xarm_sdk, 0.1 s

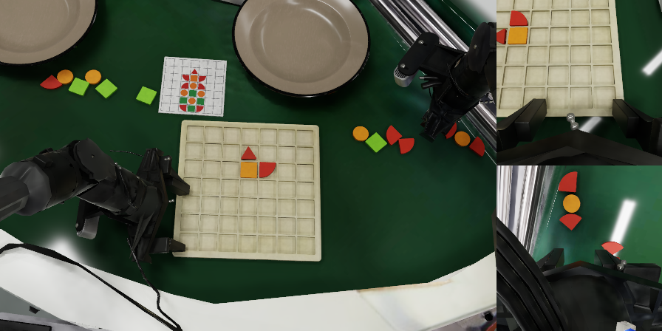R 443 -284 68, 11 -3 -99, -87 48 -11, 38. L 229 89 21, 7 -51 -86, -100 -10 -3, 76. Camera -7 -1 865, 37 0 -93, 12 -99 5
right.set_servo_cartesian([442.7, -284.3, 68.1, -173.5, 1.7, -118.7])
right.set_gripper_position(389)
left.set_servo_cartesian([229.2, 89.0, 20.8, -178.3, -30.7, -85.4])
left.set_gripper_position(773)

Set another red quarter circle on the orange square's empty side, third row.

right.set_servo_cartesian([439.7, -288.2, 70.9, -173.6, 0.6, -106.6])
right.set_gripper_position(394)
left.set_servo_cartesian([218.8, 93.7, 6.8, -181.6, -28.9, -83.8])
left.set_gripper_position(775)
